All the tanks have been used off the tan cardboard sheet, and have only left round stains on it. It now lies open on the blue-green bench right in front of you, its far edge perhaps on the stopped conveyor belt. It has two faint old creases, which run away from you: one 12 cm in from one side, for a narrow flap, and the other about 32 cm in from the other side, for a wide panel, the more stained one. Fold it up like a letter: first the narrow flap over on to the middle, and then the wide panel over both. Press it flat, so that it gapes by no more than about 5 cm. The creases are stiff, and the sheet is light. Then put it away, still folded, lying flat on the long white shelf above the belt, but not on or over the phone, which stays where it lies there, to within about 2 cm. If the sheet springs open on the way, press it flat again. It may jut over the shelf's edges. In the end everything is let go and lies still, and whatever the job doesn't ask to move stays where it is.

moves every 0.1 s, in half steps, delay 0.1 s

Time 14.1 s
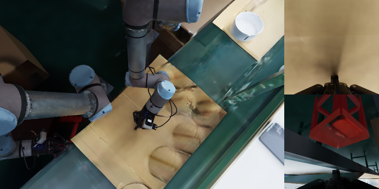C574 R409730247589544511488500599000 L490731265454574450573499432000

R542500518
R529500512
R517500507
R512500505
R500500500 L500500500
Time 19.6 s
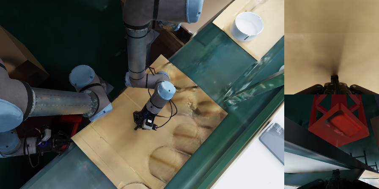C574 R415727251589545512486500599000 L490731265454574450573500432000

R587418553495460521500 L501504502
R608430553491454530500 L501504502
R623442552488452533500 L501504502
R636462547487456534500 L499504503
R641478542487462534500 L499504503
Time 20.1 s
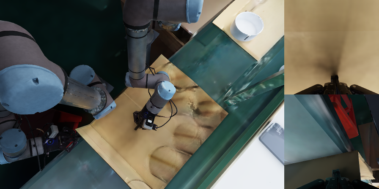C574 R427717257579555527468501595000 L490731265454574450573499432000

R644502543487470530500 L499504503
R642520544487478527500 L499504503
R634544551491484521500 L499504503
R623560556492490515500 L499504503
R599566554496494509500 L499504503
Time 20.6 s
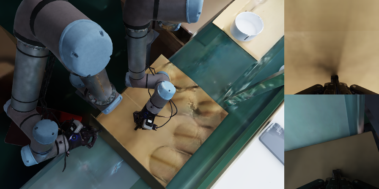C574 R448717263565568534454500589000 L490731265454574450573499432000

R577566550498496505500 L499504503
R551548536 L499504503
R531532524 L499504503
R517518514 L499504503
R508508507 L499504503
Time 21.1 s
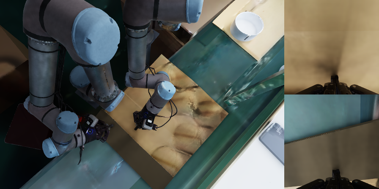C574 R459725270562571534452500588000 L490731265454574450573499432000

R505504504 L499504503
R504502503 L499504503
R504502503 L499504503
L499504503
R495480498 L501488506
R487456493 L501472511
R450444495502510499500 L500460534500514484540
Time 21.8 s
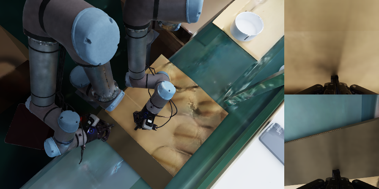C574 R459726270562571534452500588000 L490731265454574450573500432000

R413440499504518500500 L500450555500528466540
R377440512509528500500 L502454588502546444540
R353440522511534499500 L503458612507560428540
R344444536511538499500 L508470638512570421529
R345446545511538499500 L512480657518576415513
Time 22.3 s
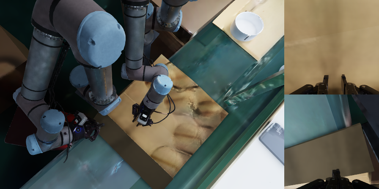C574 R446717270565570530461497592000 L490725274463583458560487421034

R350454551509538500500 L517490672523580415500
R358460556507538501500 L520498680524582414500
R365468557505536502500 L521504684527584415500
R370472558505536502500 L521506684528584417500
R375478558504536503500 L519506676529586419500
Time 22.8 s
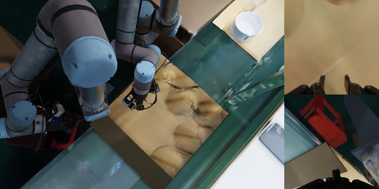C574 R423710278570569519480493598000 L492724299490597479515480403040

R377480559504534503500 L517504668530588420500
R378482561502534504500 L510502654529590423500
R378484561502534504500 L503498641528592426500
R379482563502534504500 L493494626529594428500
R377482563500536504500 L484492613527594429500
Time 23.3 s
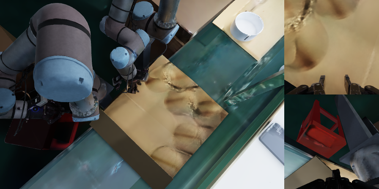C574 R405708286571570507499491600000 L493725324524597491465500406040

R377480566500536504500 L474490600527594429500
R375478567500536504500 L467490590527596429500
R374474570498536505500 L461490580527594429500
R375472572498536505500 L457492573528592426500
R375470572496538505500 L460496560526588422500
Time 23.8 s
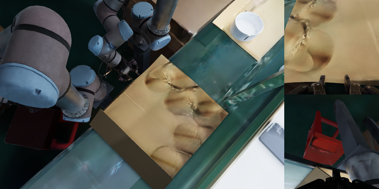C574 R386704296569572494518491598000 L488724339553584485430532436040

R376470573496538505500 L462500552525586416500
R376470573494538506500 L466506539523580413500
R376470573495538507500 L470512525519576408500
R378472572495536507500 L478522510517572405500
R382474572496536509500 L487528498515568401500
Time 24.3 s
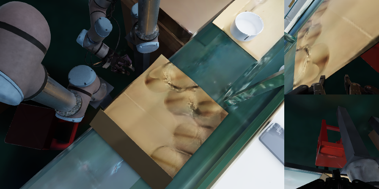C574 R367700306564574479537494593000 L483725347574558466433570474040

R386476570496534509500 L496536484512564400500
R390478570496534509500 L503540476510560400500
R403482564496530509500 L506538469509552407500
R415484557498528508500 L508536468506544415500
R432488546497522506500 L507530471504534432500
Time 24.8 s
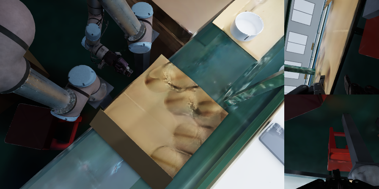C574 R349696318555576466554498584000 L483730344579517441477597497040

R447492537497518504500 L506524477503526446500
R466494525499512503500 L505516484503516464500
R479498516498506501500 L502510490502510478500
R489498508 L502506495501506488500
R493500504
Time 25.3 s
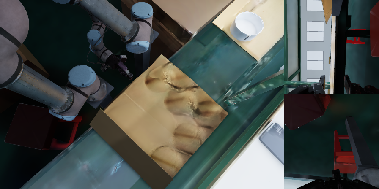C574 R343695322551577461560500580000 L483733341575501434498600500040

R496500502
hold
hold
hold
hold
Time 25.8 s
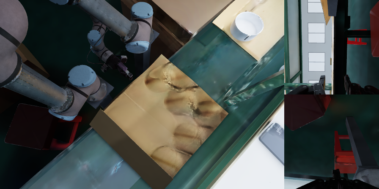C574 R342695322551577461560500580000 L483734341574500433500600500040

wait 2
L509498488
L520496478
L535496463
L547496452
L549498451501500502460
L548498454501500502460
L537500467500500500460
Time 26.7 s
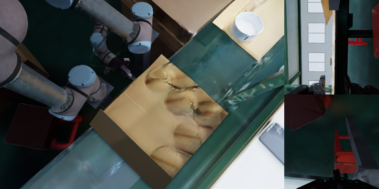C574 R342695322551577461560500580000 L489733335574500432500600500040

L524500478
L514500488502500499471
L508500494502500499487
L505500497
hold
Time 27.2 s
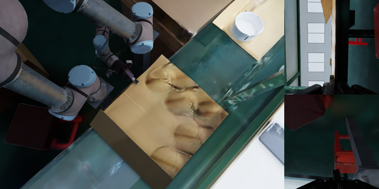C574 R342695322551577461560500580000 L492733332574500432500600500004

hold
hold
hold
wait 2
L497492499508500494496
L497484499515500485496
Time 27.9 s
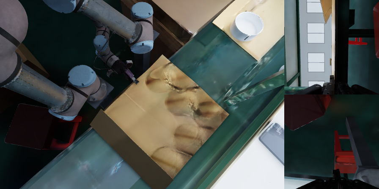C574 R342695322551577461560500580000 L492733332574500432500600501004

L494468497533500469496
L493454495548500454496
L492442493562500442496
L491434491573500433496
L488428491579498428496
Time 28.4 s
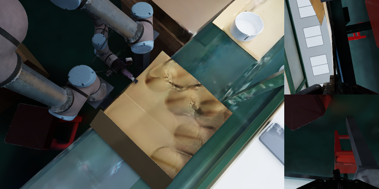C574 R342695322551577461560500580000 L492728332574500432517597519005

L488426491583498426496
L487428489585498425496
L485430490585498425496
L486434491585498425496
L490438494585498425496
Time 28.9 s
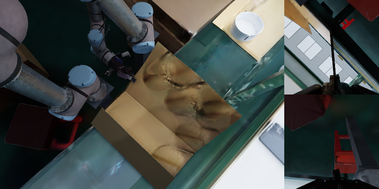C574 R342695322551577461560500580000 L490716330574500433552562559005

L492448498585498425496
L496454502585498425496
L498464505585496425496
L501472506586496424496
L503484510586496424496
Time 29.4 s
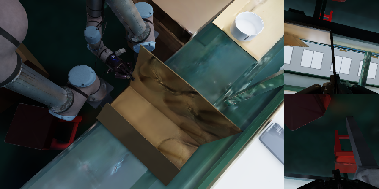C574 R342695322551577461560500580000 L489710330575500434565513575005

L507494512586496424496
L510508515587496426496
L512518518587498426496
L520534525587498426496
L526546531587498426496
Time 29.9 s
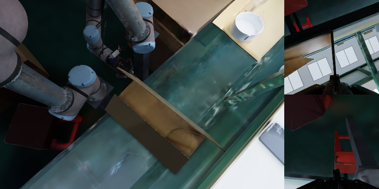C574 R342695322551577461560500580000 L490709332577500436557455568005

L535566549585498430496
L542582566581498431496
L539582565569498443496
L537576560557498454496
L525554543534498470516
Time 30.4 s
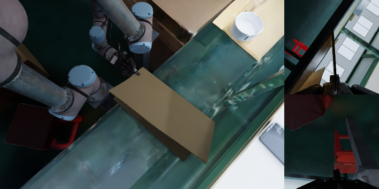C574 R342695322551577461560500580000 L495719339577500437533414540005

L517534527516500487516
L510518515504500495516
L504508507500500500516
L502504504500500500509
L501502502
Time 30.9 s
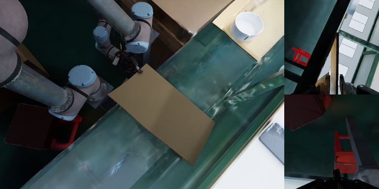C574 R342695322551577461560500580000 L497724343578500437525408530020

hold
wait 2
L487500509
L473500521
L452500537500500500512
L436500550500500500512
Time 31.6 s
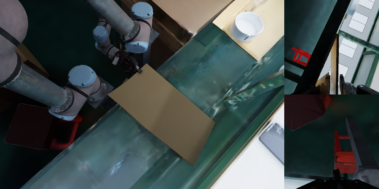C574 R342695322551577461560500580000 L496725345578500437525408531020

L427502528508504494540
L421506501517510484540
L423508471524514478540
L427510448531516472540
L454508448524512478540
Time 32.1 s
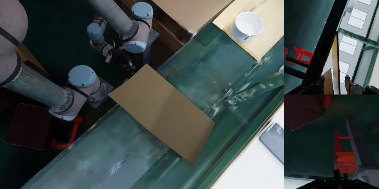C574 R342695322551577461560500580000 L486725347576500434521405525051

L477506453517508484529
L513504448510506493523
L540502442504504495517
L556500436504502498496
L568500432502500499491
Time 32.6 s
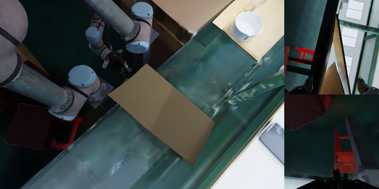C574 R342695322551577461560500580000 L484726339572500431514402516087

L553498447502500499460
L537498464504500498460
L521498480504500495460
L510498490504500495460
L504498495506500494460
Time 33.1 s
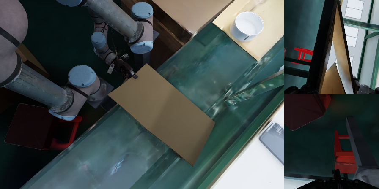C574 R342695322551577461560500580000 L491726332572500431513402514052

L503498496508500494460
L501498497508500494460
L499496498508500494463
L499496498506500494470
L500498500504500495481
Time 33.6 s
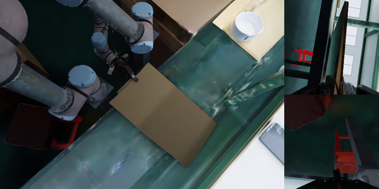C574 R342695322551577461560500580000 L491726331572500431510401510020

L500498500504500498481
L500498500502500499481
hold
hold
hold
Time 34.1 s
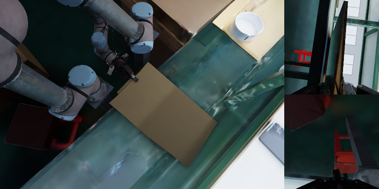C574 R342695322551577461560500580000 L491726331572500431508401509020

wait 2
L498510501503500496490
L496520502507500492490
L497528504509500488490
L496534505513500486490
L496530505511500487490
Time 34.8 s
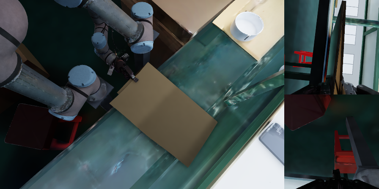C574 R342695322551577461560500580000 L491728332572499431505400506019

L496526505510500490490
L496518502507500492490
L496512502
L498508501
L498506501
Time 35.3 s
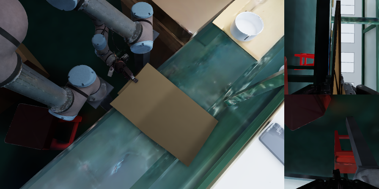C574 R342695322551577461560500580000 L491730332572499431500400502018

L498504501
L498504501
hold
hold
hold
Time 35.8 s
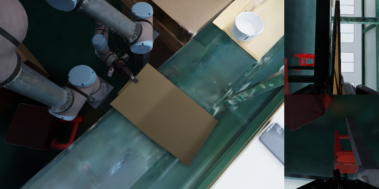C574 R342695322551577461560500580000 L491731332572499431500400502018

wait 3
L499492498493500495490
L501484497488502491490
L500466496475506479490
L501452493465508469490
L498430488455512458490
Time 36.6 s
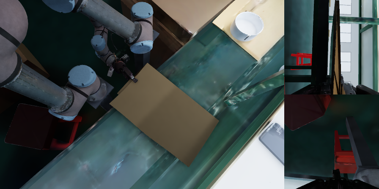C574 R342695322551577461560500580000 L491729332571493430496400506018

L496410484447516451490
L498378479441522450490
L499350473440526451490
L503322464448530458490
L507302458456530465490
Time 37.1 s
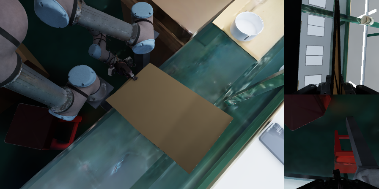C574 R342695322551577461560500580000 L491711329558454433474411538018

L515292451472528477490
L521286446483524486490
L529294444494520494490
L538302443502516499490
L542326450506514503490
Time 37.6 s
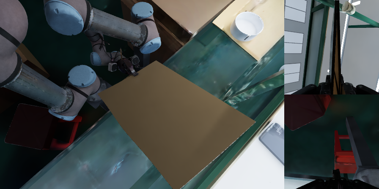C574 R342695322551577461560500580000 L493683322544441433471420552018

L543348457507510505490
L532392471507508505490
L522430481505504504490
L513462491
L509480495
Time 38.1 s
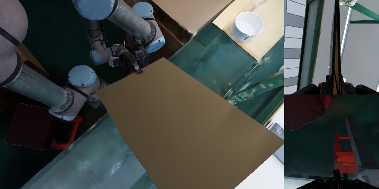C574 R342695322551577461560500580000 L498663316542444429475418551018

L505490497
L504494500
hold
hold
hold
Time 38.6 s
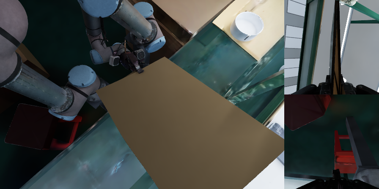C574 R342695322551577461560500580000 L499661316542444428476417550018

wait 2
L509474491503502501490
L517446482505504502490
L533402464512504505490
L545368449515504508490
L555350434519502510490
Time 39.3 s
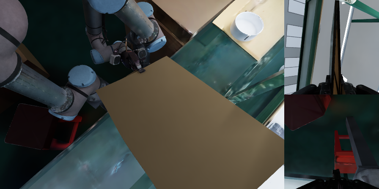C574 R342695322551577461560500580000 L501655314541446427477416549018

L561344419523500513490
L564350404523498513490
L565360393523494513490
L567374371524492515490
L566386351524488515490
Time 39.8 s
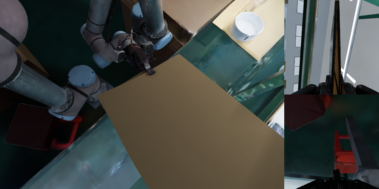C574 R342695322551577461560500580000 L509633301544456421481410539018

L566406326525486516490
L565420308525486516490
L563442291526486518490
L559460280526488518490
L556478279527490520490
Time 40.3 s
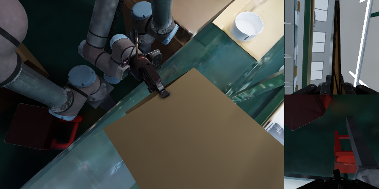C574 R342695322551577461560500580000 L518618276552470420486405527018

L555490282527492520490
L550500301526494518490
L544506320526496518490
L536514351522498515490
L530520377519500515490
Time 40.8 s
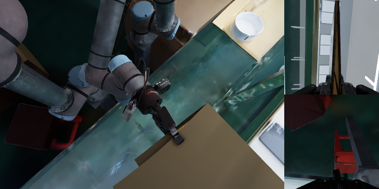C574 R342695322551577461560500580000 L525616244557486419495401513018

L521526416516500512490
L515532447512500509490
L509536470510500506490
L505536484507500505490
L502530492506500503490
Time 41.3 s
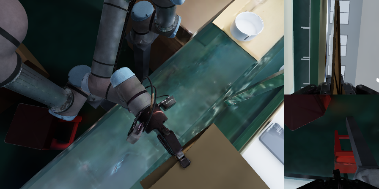C574 R342695322551577461560500580000 L528620232557496418500400505018

L501526497
L501518497
L499512498
L499508498
L499506498
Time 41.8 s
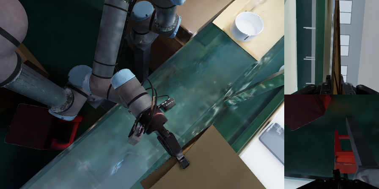C574 R342695322551577461560500580000 L528623232557498418502400503018

L499506498
L500504500
L500504500
hold
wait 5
L500500500500500500537
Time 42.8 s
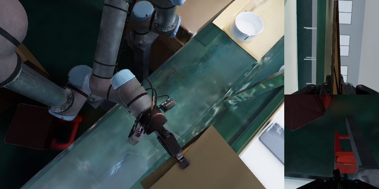C574 R342695322551577461560500580000 L528623232557499418502400503018

L500502500500500500537
L500502500500500500537
L500502500500500500537
L493500508500500500532
L487498518498500501515
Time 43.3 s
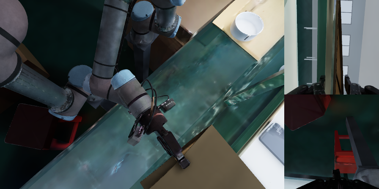C574 R342695322551577461560500580000 L528624232557499418502400502055

L471498543
L456494567
L443494588
L433496599
L438496592
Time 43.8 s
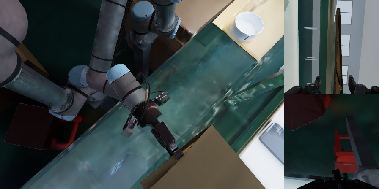C574 R342695322551577461560500580000 L523625238557499418502400502055

L446496581
L463496558
L479494536
L489494522
L495494512
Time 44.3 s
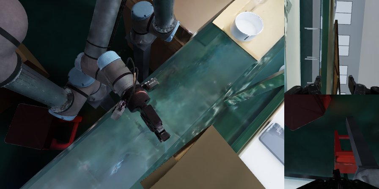C574 R342695322551577461560500580000 L516625249557499418502400503055

L499494507
L500494504
L501496502
hold
hold
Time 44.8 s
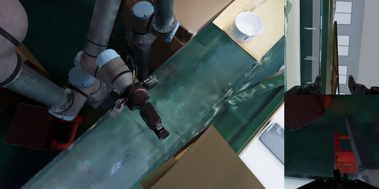C574 R342695322551577461560500580000 L516624250557499418502400503055

hold
hold
hold
hold
hold
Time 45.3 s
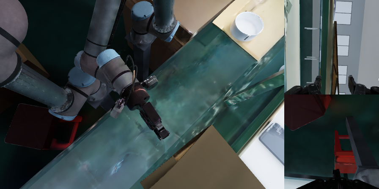C574 R342695322551577461560500580000 L516624250557499418502400503055

hold
hold
hold
hold
hold
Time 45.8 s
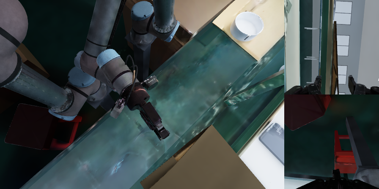C574 R342695322551577461560500580000 L516624250557499418502400503055

hold
hold
